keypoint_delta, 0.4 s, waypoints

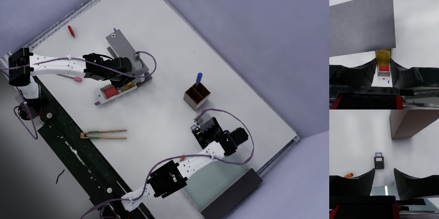R 170 1295 210, -35 73 58, 82 -7 57, 58. L -180 1270 434, 42 88 21, 45 0 -89, 40. Camera 1356, 0 97 23, 100 0 0

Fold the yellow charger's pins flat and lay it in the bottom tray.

R493504495480486499489497503 L500499500491501517508502482
